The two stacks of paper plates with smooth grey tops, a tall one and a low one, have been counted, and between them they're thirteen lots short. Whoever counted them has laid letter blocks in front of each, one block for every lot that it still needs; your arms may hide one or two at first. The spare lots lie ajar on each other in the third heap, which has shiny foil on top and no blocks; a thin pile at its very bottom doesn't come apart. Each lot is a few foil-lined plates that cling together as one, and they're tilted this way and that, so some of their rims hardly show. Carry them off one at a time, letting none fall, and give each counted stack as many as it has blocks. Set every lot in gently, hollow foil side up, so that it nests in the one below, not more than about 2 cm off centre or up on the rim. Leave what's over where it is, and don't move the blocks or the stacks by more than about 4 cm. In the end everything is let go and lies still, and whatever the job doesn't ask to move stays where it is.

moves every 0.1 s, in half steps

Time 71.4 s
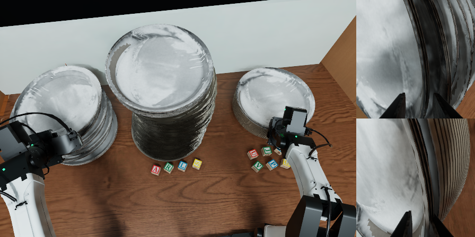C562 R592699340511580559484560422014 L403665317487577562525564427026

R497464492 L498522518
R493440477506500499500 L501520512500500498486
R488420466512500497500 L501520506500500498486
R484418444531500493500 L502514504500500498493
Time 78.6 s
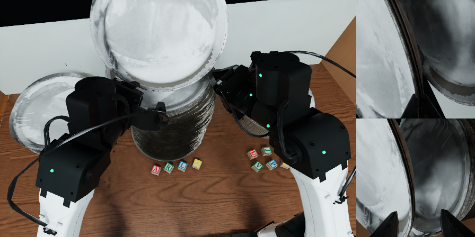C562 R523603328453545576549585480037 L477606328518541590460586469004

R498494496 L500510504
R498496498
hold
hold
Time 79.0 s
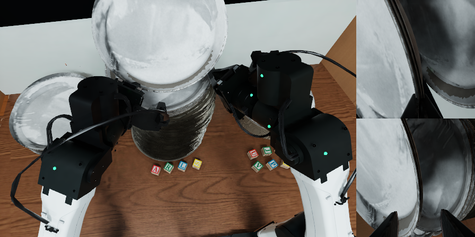C562 R523602328452544576549585481037 L477607328518541589459586468004

hold
R492512513
R485522525500500502500
R480532536
R480536534
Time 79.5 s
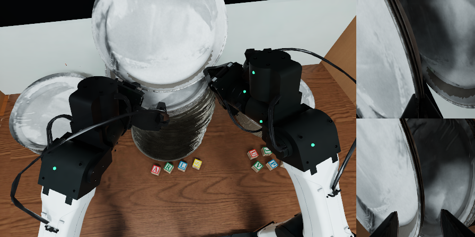C562 R521605332452543576548586482037 L477607328518541589459586468004

R483522528
R481524530
R483526528
R487520523
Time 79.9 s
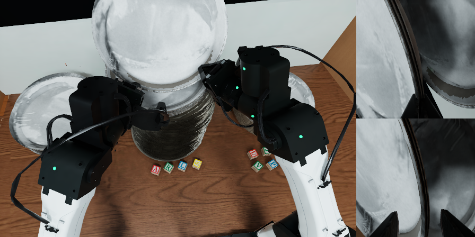C562 R518607335451543575549586482037 L477607328518541589459586468004

R494512515
R497506510
R499500506
R500500504
R500500504
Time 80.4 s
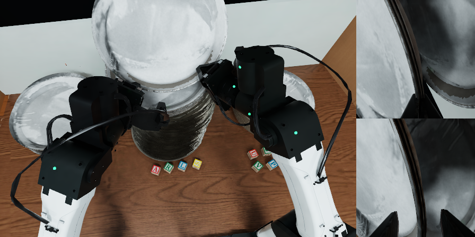C562 R517608336451545575549585481037 L477607328518541589459586468004

R500500504
R502502504
R502502502
R502504502
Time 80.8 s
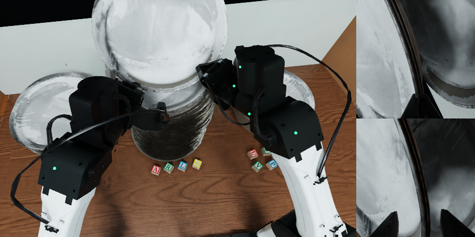C562 R517607336451544575548586482037 L477607328518541589459586468004

R502504502
R502504502
R502504502
R502504502
hold
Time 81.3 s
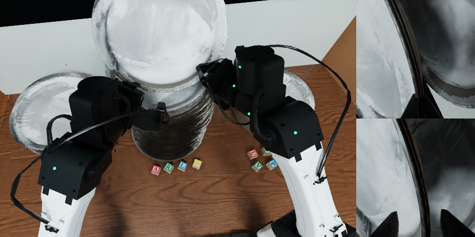C562 R517607336451544576548586481037 L477607328518541589459586468004

hold
hold
R502502500500500500468
R500502500500500500468
R502500500500500500487
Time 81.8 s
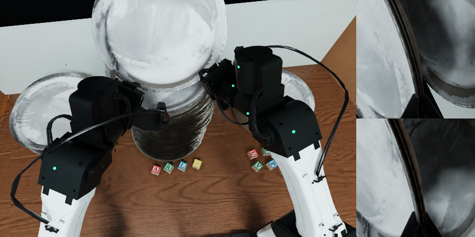C562 R517608337451544575547586480005 L477607328518541589459586468004

R502496498
R502496498
R502496498
R502496498
R502496498
R502496498
R502496498
R502496498502498498506
R502496498
R502496498
R500496498
R500496498
R498496498
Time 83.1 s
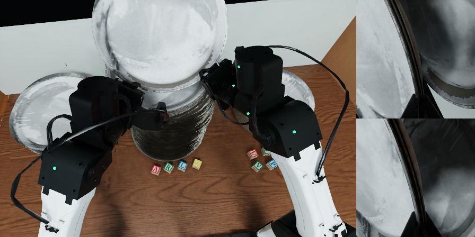C562 R517608337452544576547586480004 L477607328518541589459586469004

hold
hold
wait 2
R498500500500498500490 L500500500500500500528
L500500500500500500528
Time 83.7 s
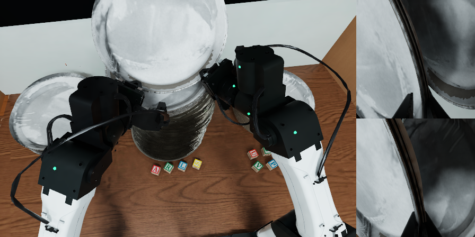C562 R517608336451544575550585482004 L477607328519541589460586469022

L500500500500500500519
R498498502497504508496
R500498502497506508496
R502498504497506508496
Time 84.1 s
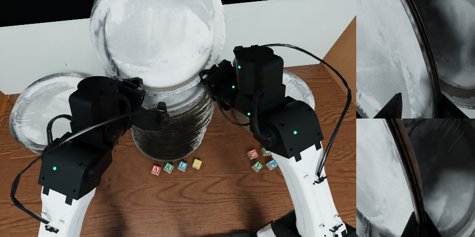C562 R517608336451545575551584483004 L477607328519541589459586469032

R502498504497506508496 L496492481
R502500502497504506496 L492484463
L486474442
L484458426
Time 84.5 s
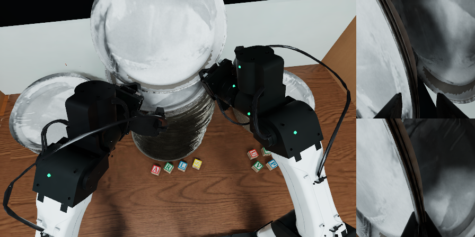C562 R517608336451544575548586481004 L476607324518544588458585467032

R520502504 L467462416501488494500
R537500508 L447476414495478489500
R566498505496506500496 L416518440488466485500
R583494497494510499496 L397552466482458482500
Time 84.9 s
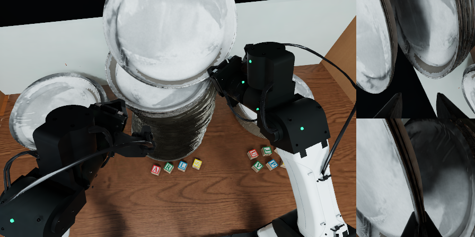C562 R524609339454546576546585476004 L467605310511546588464585461032

R606486490492516501496 L383590485474454481500
R622468486494518503496 L386608495470456481500
R636468489495522506496 L392612496470458479505
R635482499491522507496 L398606493474462477505
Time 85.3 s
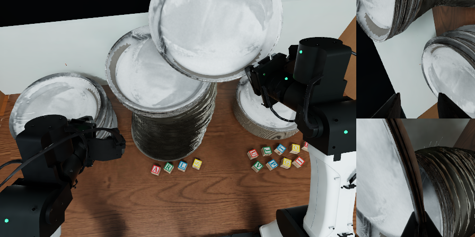C562 R548606337466551579538584462004 L444621308490558580484579441035

R632508505487522507496 L403602489476464477500
R631518513489522507496 L403602489476464477500
R628534508485522506496 L403602489475464475500
R624546506481522506496 L400604491475464475500
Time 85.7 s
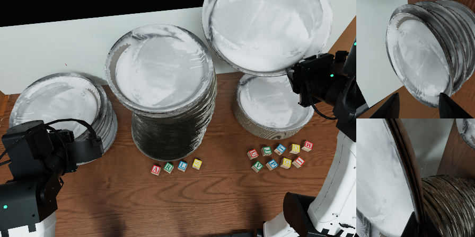C562 R570609338478556580527582450004 L427635306478568570503572430036

R614568509481522506496 L410606498477466475500
R605584512483522504496 L417612507476468477500
R582612503481524506496 L440608517478474477500
R563618491481524504496 L459600524482476480500
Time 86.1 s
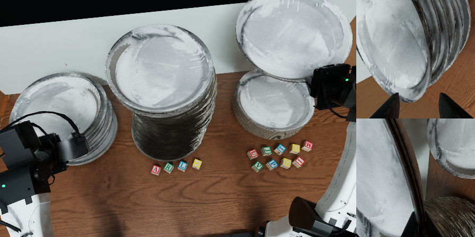C562 R591628342490565575513576436004 L411652306472578555523562425036

R536626482483528504496 L477584526490484485500
R526632481483532504496 L484570520493488489500
R510640481481534506496 L489548509493492491500
R500644484479536506496 L492534501493494493500
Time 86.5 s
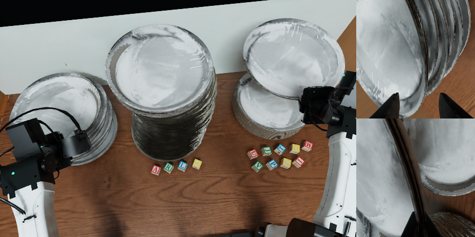C562 R596651342499571570500570429004 L409659309472580553528559425036

R487646489479536506496 L492526499494494495500
R487644489479536504496 L494524497494494495500
R497634490484534502496 L494522497494494495500
R503624488488530501496 L494520497494494495500
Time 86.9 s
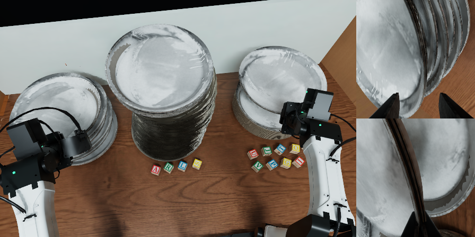C562 R593673342505577563488564424004 L409660310472580553529559425036

R507606489492520499496 L494518497496496496500
R506598487492512499496 L496514498
R503580488492506497496 L498506500
R499568490492502497496 L500500502
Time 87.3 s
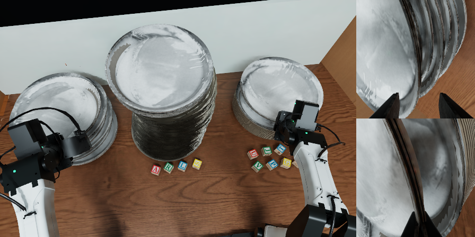C562 R594689341511577563481563425004 L408662309473582550531557424036

R497546490492500497496
R495530491492500497496
R495520493494498497496
R497516494494498497496
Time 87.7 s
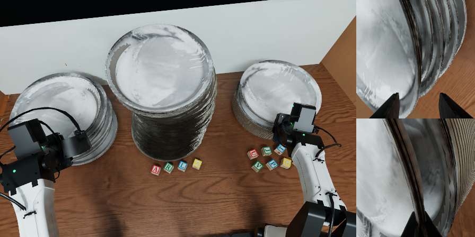C562 R594692341511578562480563425004 L408662309473582550531557424036

R497518494494498497496
R497518494494498497496
R497516494494498497496
R498510498
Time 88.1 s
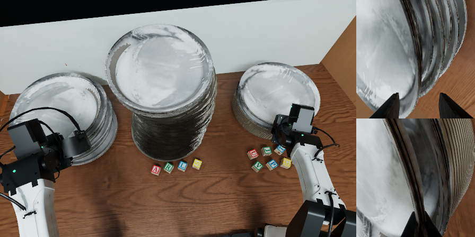C562 R594693340511579561481562424004 L408662309472582550532557424036

hold
hold
hold
hold
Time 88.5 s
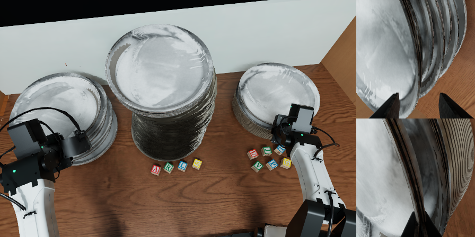C562 R594694340511579560482561423004 L408662309473582551532557424036

hold
R494504499 L497518510
R490508499 L492536517500498500500
R492510499 L490552519
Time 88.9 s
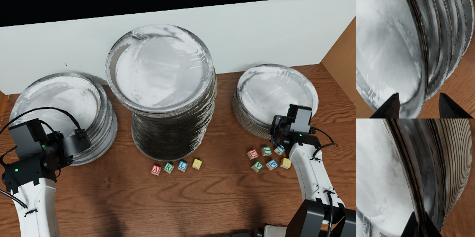C562 R593695340511580560483561422004 L407664312472580553531559426036

R498508502 L490556517494498497500
R502502502502504500514 L490544515
R500498500500504502509 L490534513
R499482494500504502506 L493524509
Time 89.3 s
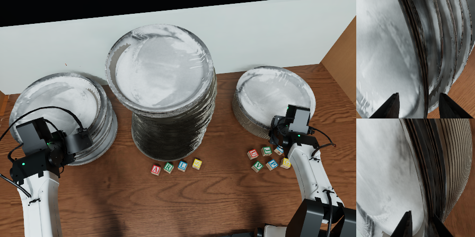C562 R593696340511580559483560422014 L405670315472581552531559425036

R497468488 L495520506
R493442475506502501500 L498516500
R490420463512502499500 L498512498
R485414440531502495500 L500512498
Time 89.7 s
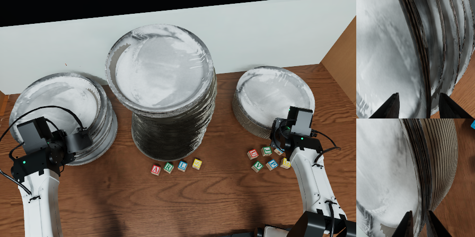C562 R592690335512579560483561423013 L405671316472581552531558425036

R480430411541502495500 L500510498
R476466395539502494500 L500510498
R477484399535502496500 L500508498
R485494422526502499500 L500506498
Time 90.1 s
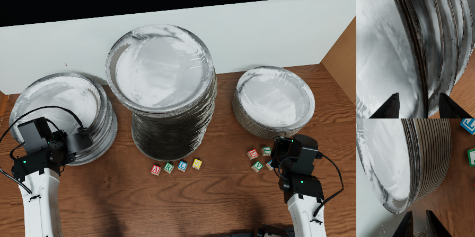C562 R588684319515563576487577438013 L405672316473582551532558425036

R489496440520502500500 L500504498
R495496469514502502500
R498500486508502503500
R500500496504504504500
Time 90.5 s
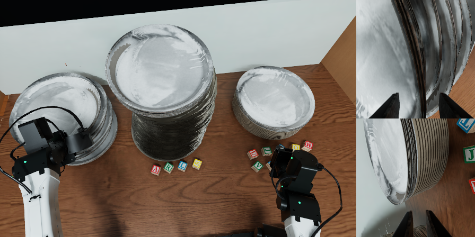C562 R586683314516557580489582444013 L405672316473582551532557425036

R500502496
hold
hold
hold
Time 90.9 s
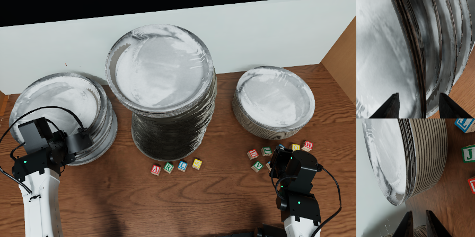C562 R586683313516558580487582444013 L405672316473582551532557425036

hold
L500500500500500502469
L500500500500500502469
L500498500500500502488
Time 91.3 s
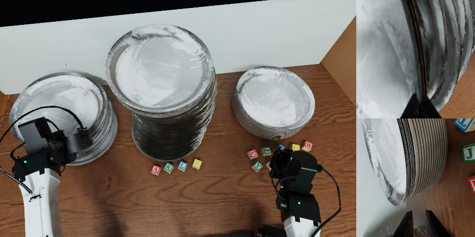C562 R586683313516558580486582444013 L405672316472581551533558425005

hold
hold
hold
L500484500506502503496
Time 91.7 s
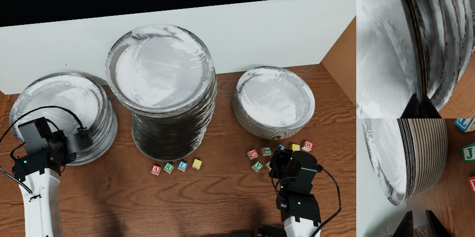C562 R586683313516557580486582444013 L405672316472581551533558425005

L498466504512502503500
L497452506514502504500
L495436508518502502496
L495428509520502502496
L497422512520502502496
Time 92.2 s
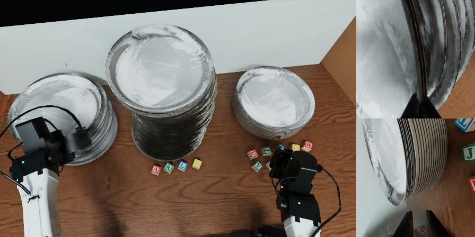C562 R586683313516557580486582444013 L404670316472581551533558426004

L498430514520504502496
L498438514518502502496
L499448510516502502496
L499448510516502504496
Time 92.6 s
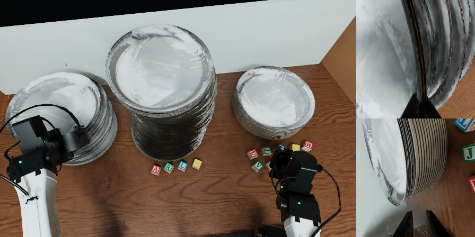C562 R586683313516557580486582444013 L404668316472580553533559427004

L499450510516502504496
L499450510516502504496
L499456508514502502496
L500468504510502501496
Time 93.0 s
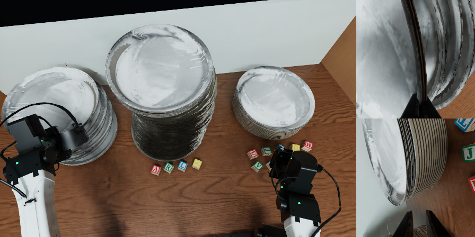C562 R586683313516557580486582444013 L404664317472578556532563429004

L500482502506502501496
L500494502
hold
hold
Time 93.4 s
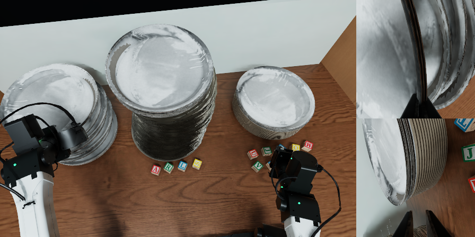C562 R586683313516557580486582444013 L404662317473577558532564430004

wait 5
L501482494511500505496
L501464488521500510496
L498442468525506513496
L496440449517512508496
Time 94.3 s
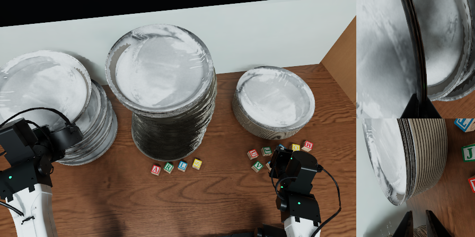C562 R586683313516557580486582444013 L402651315468566568527576440004

L486428442515522508496
L486414444517530510496
R485476492502492498500 L492382447523538513496
R471454487503484494500 L504360446528544515496
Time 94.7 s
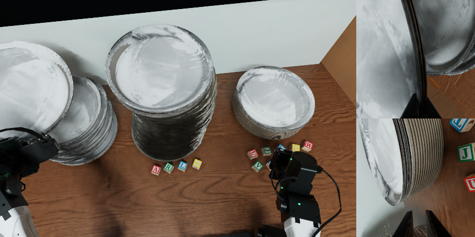C562 R586684311516560579486580442013 L396635303470557576519582446004

R450414482509474491500 L530354451530550515496
R433374486517466490500 L549360457530552515496
R419346483523458489508 L587386474531556514496
R414340478523456489508 L614410485531556512496
